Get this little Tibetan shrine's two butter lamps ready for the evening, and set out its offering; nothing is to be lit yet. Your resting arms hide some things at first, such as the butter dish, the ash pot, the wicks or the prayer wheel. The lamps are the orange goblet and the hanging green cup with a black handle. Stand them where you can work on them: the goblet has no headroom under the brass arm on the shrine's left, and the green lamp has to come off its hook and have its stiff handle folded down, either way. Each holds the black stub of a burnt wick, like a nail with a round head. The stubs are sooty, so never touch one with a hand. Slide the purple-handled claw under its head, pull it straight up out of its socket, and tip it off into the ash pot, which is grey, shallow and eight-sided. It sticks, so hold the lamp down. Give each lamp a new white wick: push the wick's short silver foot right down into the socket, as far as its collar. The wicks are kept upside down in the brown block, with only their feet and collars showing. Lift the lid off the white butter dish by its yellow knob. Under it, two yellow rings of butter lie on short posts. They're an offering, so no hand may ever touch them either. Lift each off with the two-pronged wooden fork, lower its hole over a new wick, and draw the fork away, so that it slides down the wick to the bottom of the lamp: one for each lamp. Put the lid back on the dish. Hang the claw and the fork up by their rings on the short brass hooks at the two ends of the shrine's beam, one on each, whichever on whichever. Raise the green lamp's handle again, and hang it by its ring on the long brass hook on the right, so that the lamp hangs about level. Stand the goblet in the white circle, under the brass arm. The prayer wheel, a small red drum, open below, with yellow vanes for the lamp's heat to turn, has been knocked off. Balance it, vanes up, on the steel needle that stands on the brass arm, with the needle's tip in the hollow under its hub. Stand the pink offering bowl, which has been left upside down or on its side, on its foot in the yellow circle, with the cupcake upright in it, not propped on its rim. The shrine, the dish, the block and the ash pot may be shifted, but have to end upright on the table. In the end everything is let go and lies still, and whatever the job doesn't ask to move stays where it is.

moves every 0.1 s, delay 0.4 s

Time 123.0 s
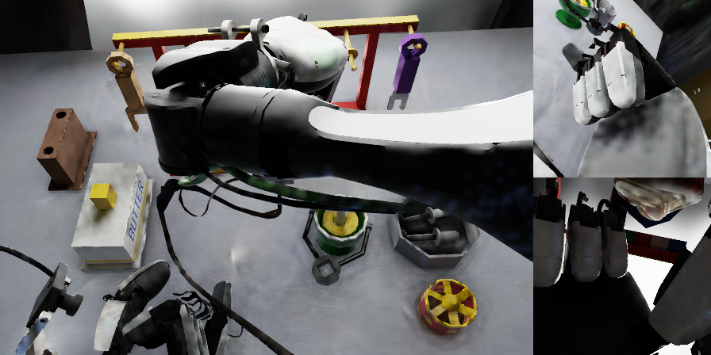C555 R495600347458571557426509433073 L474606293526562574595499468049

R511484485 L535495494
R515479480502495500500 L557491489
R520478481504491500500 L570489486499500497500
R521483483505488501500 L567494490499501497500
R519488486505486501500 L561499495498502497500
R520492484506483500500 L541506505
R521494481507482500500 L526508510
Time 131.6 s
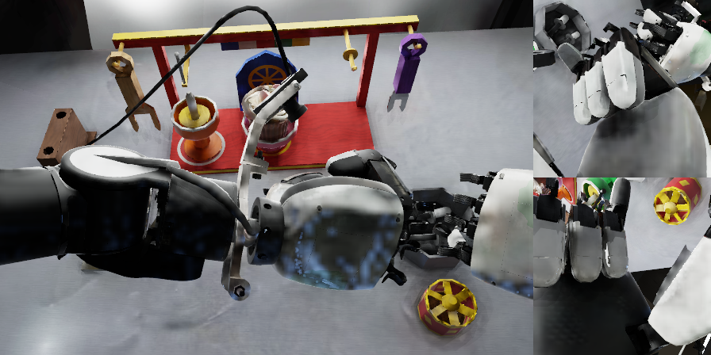C555 R553598296501600503587500451073 L513593310516592537593499464038

L500501500500500500485
L500501500500500501485
L500502503493500503490
L501502506487499505490
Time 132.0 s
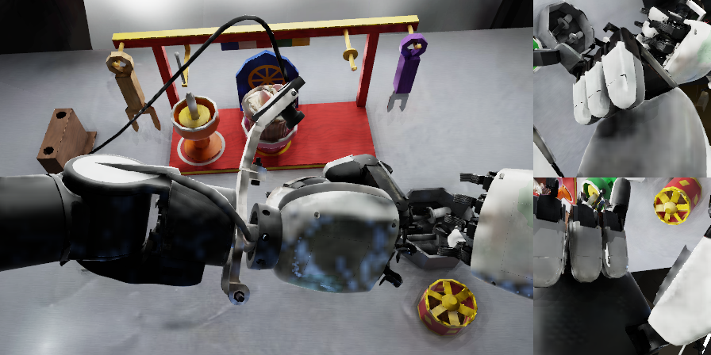C555 R553598296501600503587500451073 L513594310516591538593499464027

L502501510484499507490
L503501511483500507490
L503501512485500506490
L503502511488500506490
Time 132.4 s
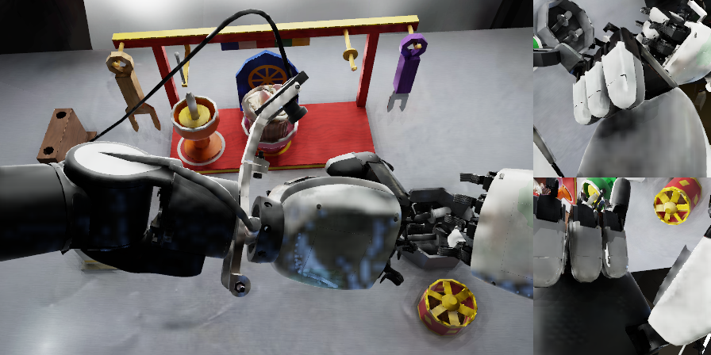C555 R553598296501600503587500451073 L513594310514594532593499464027

L502503507494500504490
L501503504
L499503501
L498503501
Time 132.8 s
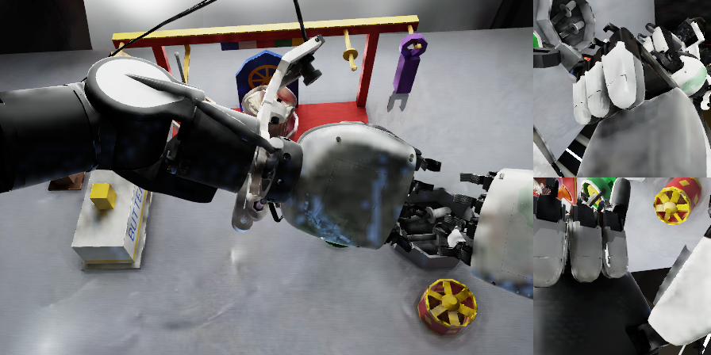C555 R553598296501600503587500451073 L514594314504600507593498464027

L498503501
L498504501
L498503500
L498503500
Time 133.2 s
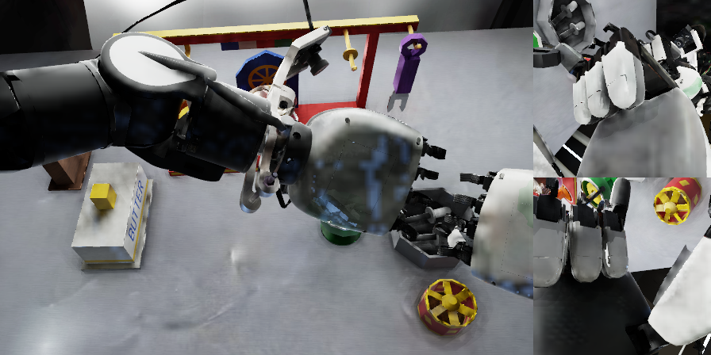C555 R553598296501600503587500451073 L515594314504600505593499464027

R487502492500496500500 L498496500
R474505485500492500500 L498489500
R465510479499489500500 L499482502500498500490
R461513477499488501500 L501477505500497499490
R472515483498491502500 L506472517500490498490
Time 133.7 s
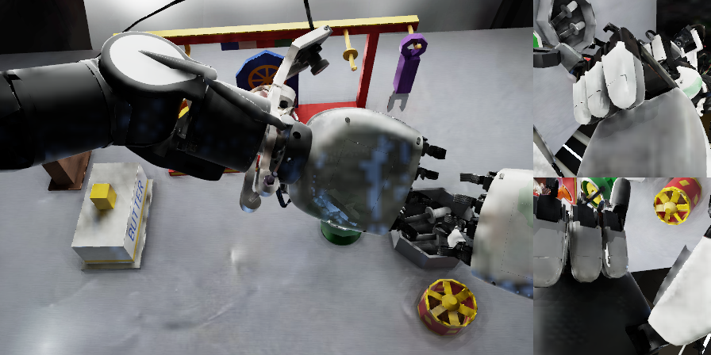C555 R553598296502600504588500452073 L515594314503600505593499464027

R483517489498495502500 L509471526500484497490
R493513495 L513474541500478497490
R498510497 L516480550499474498490
R498505498 L515486545501482498490
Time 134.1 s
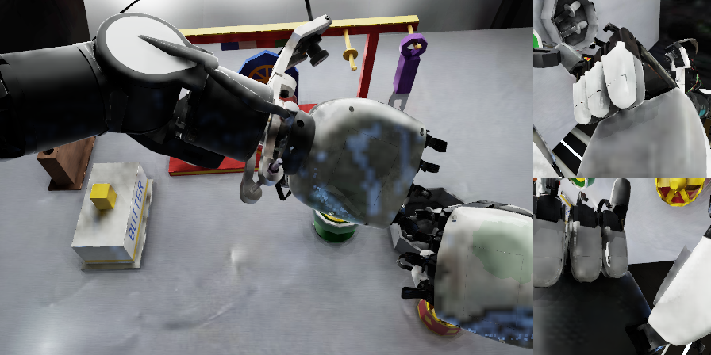C555 R541601290501600505594501465073 L514590316499600502596502471027

R499503500 L512489535502491497490
L507494516500497498490
L504495506
L504494501
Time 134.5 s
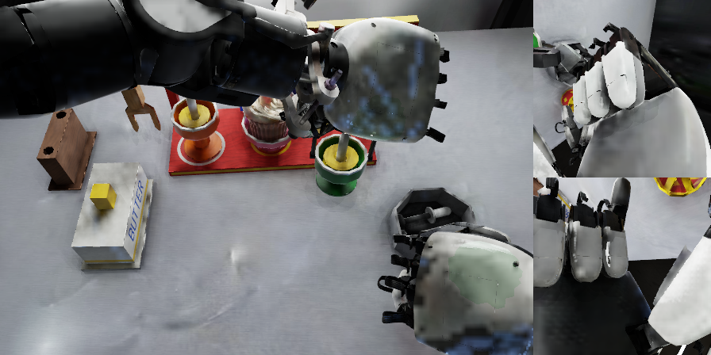C555 R540605289502600505594500467073 L516584333498600502600501501027

L504494501
L503494501
L501496501
L501497500
